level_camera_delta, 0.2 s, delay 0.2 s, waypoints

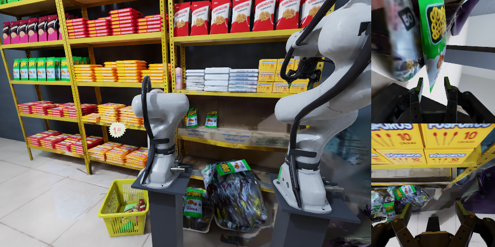R 619 97 964, 11 88 46, 97 2 -26, 91. L -21 809 883, 83 47 -30, 45 -88 -14, 49. Camera 1032, 0 29 96, 100 1 0

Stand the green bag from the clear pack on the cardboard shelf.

L502501500501499500499
